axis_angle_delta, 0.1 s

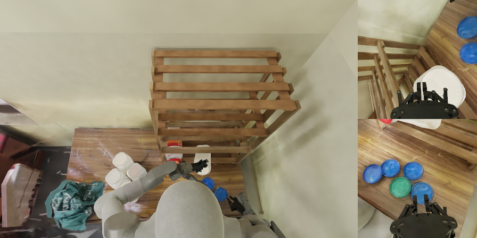R 162 -293 170, 61 42 -67, 57 -82 0, 15. L 342 -136 289, 25 -77 -58, -49 42 -76, 4. Camera 43 40 1412, 49 -1 -87, -1 -100 1

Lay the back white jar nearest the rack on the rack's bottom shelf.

right position: 0.0 0.0 0.0; rotation: 0.72 -0.44 -0.54 0.1
left position: 0.5 -2.5 -2.6; rotation: 0.09 -0.89 -0.45 7.9; gripper: 0.0
